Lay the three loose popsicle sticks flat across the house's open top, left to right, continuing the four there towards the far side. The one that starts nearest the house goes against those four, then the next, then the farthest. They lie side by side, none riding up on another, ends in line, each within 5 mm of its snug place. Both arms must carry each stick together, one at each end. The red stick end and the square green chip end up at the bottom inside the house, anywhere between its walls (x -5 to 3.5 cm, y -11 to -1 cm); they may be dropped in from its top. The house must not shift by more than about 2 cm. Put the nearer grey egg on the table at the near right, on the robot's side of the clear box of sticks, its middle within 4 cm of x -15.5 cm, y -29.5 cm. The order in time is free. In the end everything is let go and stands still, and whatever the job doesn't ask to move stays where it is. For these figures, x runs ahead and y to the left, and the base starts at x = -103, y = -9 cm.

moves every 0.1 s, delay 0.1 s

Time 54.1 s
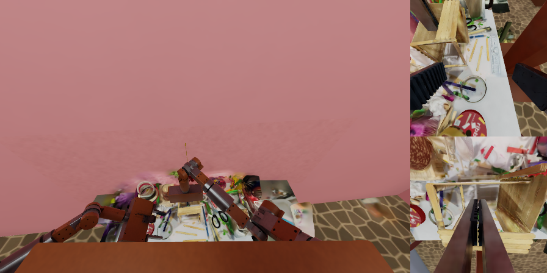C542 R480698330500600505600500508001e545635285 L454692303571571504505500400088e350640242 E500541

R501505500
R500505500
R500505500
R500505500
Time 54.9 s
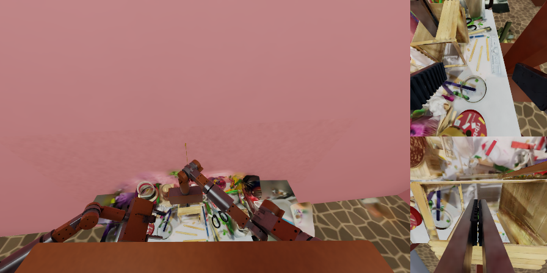C542 R480702330500600505600500508001e546636285 L454692303571571504505500400088e350640242 E500541

R501505501
R501505500
R500502500500500500515
R500501500500500500515
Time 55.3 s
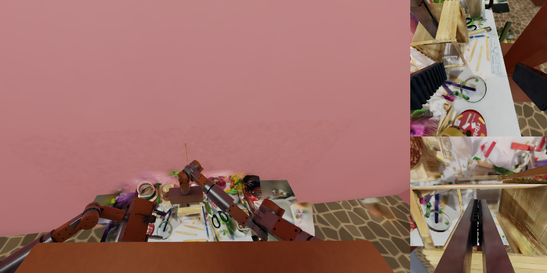C542 R480703331500600506600500508003e547635286 L454692303571571504505500400088e350640242 E500541

R500501500500500500508
hold
hold
hold
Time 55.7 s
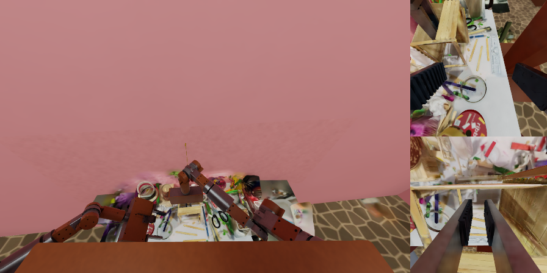C542 R480703331500600506600500508015e547635286 L454692303571571504505500400088e350640242 E500541

hold
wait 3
R500494500
R500489500
R500489500
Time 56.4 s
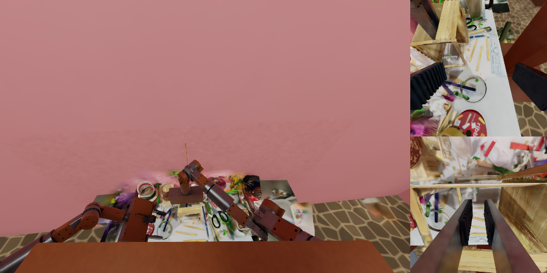C542 R481702330500600506600499508015e547635286 L454692303571571504505500400088e350640242 E500541

R500489501
R499487501
R499489500
R500489500
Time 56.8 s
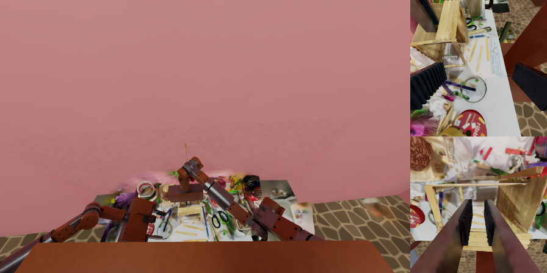C542 R481697331500600506600499508015e547635287 L454692303571571504505500400088e350640242 E500541

R500487500
R500488501
R502496505500499502495e507499508
R503501509500499503495e512501509
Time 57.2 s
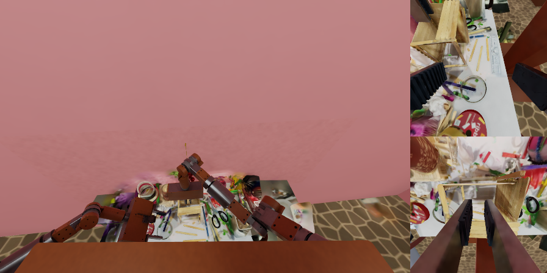C542 R480692330499600505600500508014e547634288 L454692303571571504505500400088e350640242 E500541

R506502511500499503495
R506502510499499503495
R506502510499499503495
R505502510500499503495
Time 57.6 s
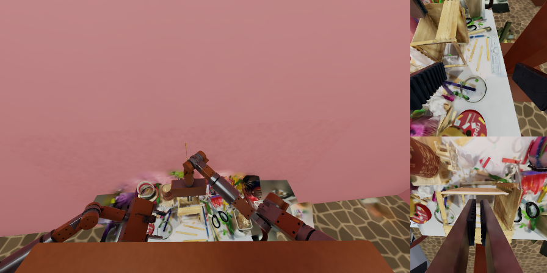C542 R483692335495600504599505510003e551634291 L454692303571571504505500400088e350640242 E500541

R505502510499500504500
R505502510499499504500
R505503510499499504500
R505504509499500504500
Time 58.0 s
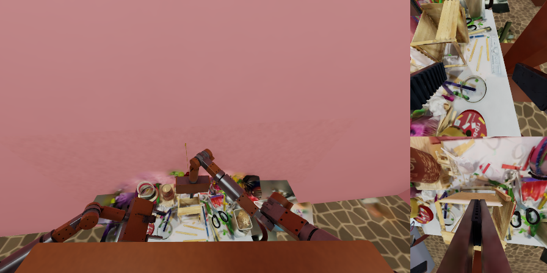C542 R484693339489599503599511511000e555635292 L454692303571571504505500400088e350640242 E500541

R505504509499500504507
R504505509499499504500
R505506509499500505500
R505507509499501506500
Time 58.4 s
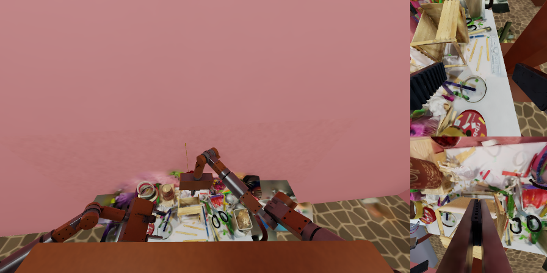C542 R486694343482598502598518512000e559636293 L454692303571571504505500400088e350640242 E500541

R504508507499501505500
R503509506499500505500
R502510506499500506500
R502510506499501506500
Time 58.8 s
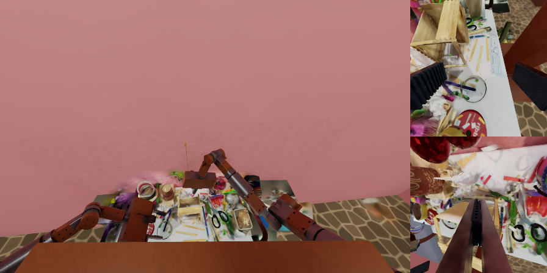C542 R487697347473596501596527511000e563638293 L454692303571571504505500400088e350640242 E500541

R502510504500502505500
R502511504500502505500
R501512503500501505500
R500511503500501504500
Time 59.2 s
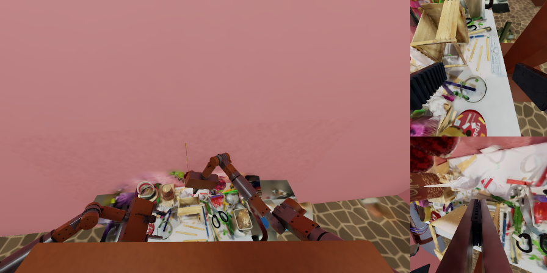C542 R487701349465594501593535509000e566641291 L454692303571571504505500400088e350640242 E500541

R500511503500501503500
R499511503500501503500
R499511503500501503500
R499511502501501502500
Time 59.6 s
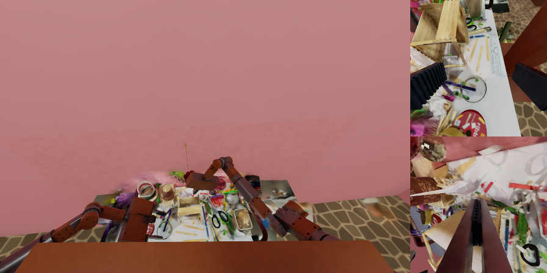C542 R487706350460592502592540508000e567642290 L454692303571571504505500400088e350640242 E500541

R498512502
R497511502501500501500
R497511502502499501500
R497510503
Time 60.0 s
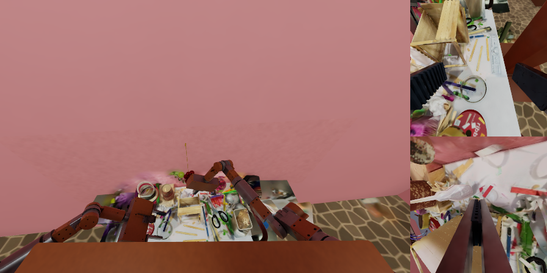C542 R486710352458591504591541508000e567643289 L454692303571571504505500400088e350640242 E500541

R498506501
R498505501501499500500
R497507502502499500500
R498507502502499500500
